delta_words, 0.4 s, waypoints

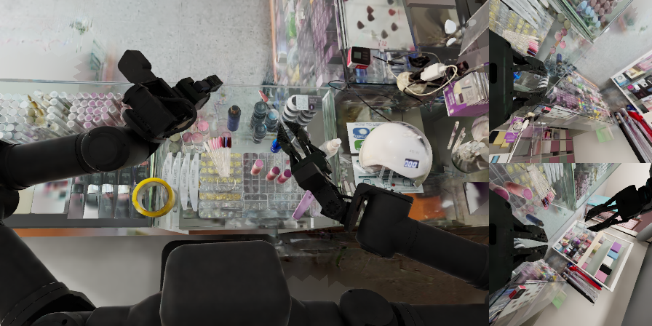R 164 699 285, -37 30 88, 74 -48 47, 8. L -22 667 362, 38 72 58, 60 -67 43, 30. Camera 860, 8 96 26, 100 -9 0

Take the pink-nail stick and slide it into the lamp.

R right 98 down 7 near 112 tipleft 7 close 8 L left 13 up 1 near 3 tipnear 1 open 1
